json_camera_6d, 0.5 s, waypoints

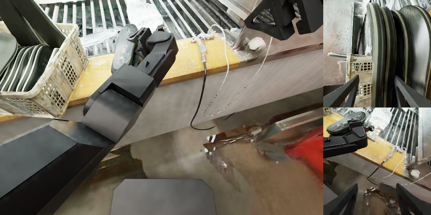R 179 -170 248, -25 -26 93, 74 -67 1, 62. L -115 -259 592, -82 -24 52, 36 50 79, 58. Base. Camera 483, 1 -52 -85
{"right": {"position": [0.179, -0.170, 0.248], "rotation": [-0.620, -0.694, -0.366, 0.743, -0.670, 0.013], "gripper": 0.062}, "left": {"position": [-0.115, -0.259, 0.592], "rotation": [0.447, -0.834, 0.323, 0.357, 0.498, 0.791], "gripper": 0.058}, "base": [0.000, 0.000, 0.000]}

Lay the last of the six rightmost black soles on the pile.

{"right": {"position": [0.179, -0.170, 0.249], "rotation": [-0.619, -0.695, -0.365, 0.743, -0.669, 0.014], "gripper": 0.062}, "left": {"position": [-0.075, -0.275, 0.539], "rotation": [0.614, -0.789, -0.018, 0.607, 0.459, 0.649], "gripper": 0.066}, "base": [0.000, 0.000, -0.001]}
